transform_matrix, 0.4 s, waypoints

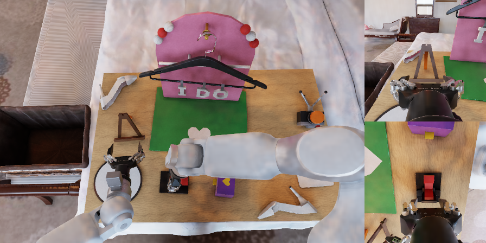R 352 122 130, -3 26 -97, -100 -10 0, 64. L 460 307 153, 89 20 -42, 22 -98 0, 101. Camera 167 26 1077, 40 8 -91, 14 -99 -2
right matrix: 0.094 -0.995 -0.027 0.352 -0.961 -0.097 0.259 0.122 -0.260 0.002 -0.966 0.130; gripper: 0.064
left matrix: 0.408 0.217 0.887 0.460 0.092 -0.976 0.197 0.307 0.909 0.001 -0.418 0.153; gripper: 0.101

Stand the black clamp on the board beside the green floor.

right matrix: 0.101 -0.995 -0.022 0.351 -0.959 -0.103 0.264 0.125 -0.265 -0.005 -0.964 0.125; gripper: 0.028
left matrix: 0.407 0.217 0.887 0.460 0.092 -0.976 0.197 0.307 0.909 0.002 -0.417 0.153
